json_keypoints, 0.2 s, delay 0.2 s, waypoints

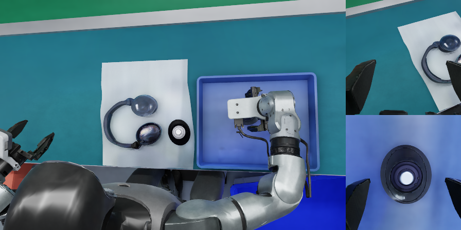R 238 -242 40, -3 32 -95, 100 8 0, 82. L 154 286 227, 75 -29 -60, -33 -94 3, 82. Camera 155 -192 850, 8 20 -98, 5 -98 -20
{"right": {"points": [240.7, -280.8, 153.4, 186.9, -246.1, 39.9, 288.4, -238.0, 39.9]}, "left": {"points": [64.1, 320.1, 298.4, 136.9, 238.0, 228.2, 171.0, 333.8, 225.1]}}

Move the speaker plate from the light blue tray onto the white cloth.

{"right": {"points": [240.6, -277.4, 139.7, 186.0, -244.5, 26.0, 287.5, -235.7, 25.5]}}
